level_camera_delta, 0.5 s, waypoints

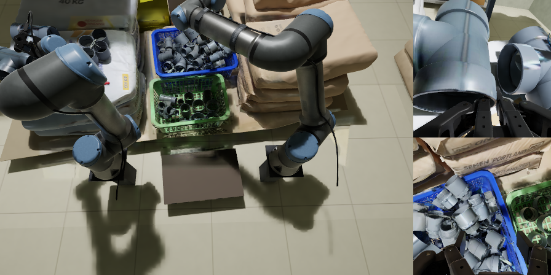R 22 873 895, 28 96 8, -13 12 -98, 70. L -746 820 702, -72 60 35, 24 -26 94, 9. Camera 1256, 1 93 36, 100 -1 0

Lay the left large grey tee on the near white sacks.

R500500500500500500501 L498518500499499500533
